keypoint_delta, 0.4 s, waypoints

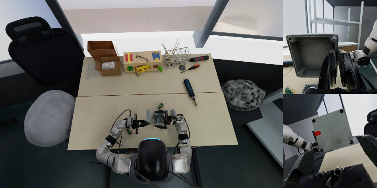R 83 860 221, -93 -36 1, 1 1 100, 80. L 31 828 188, 94 -34 0, 0 -1 -100, 5. Camera 1040, -1 91 41, 100 1 0

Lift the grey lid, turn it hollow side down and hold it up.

R466488502501499499501499499 L500500500500500505500500495
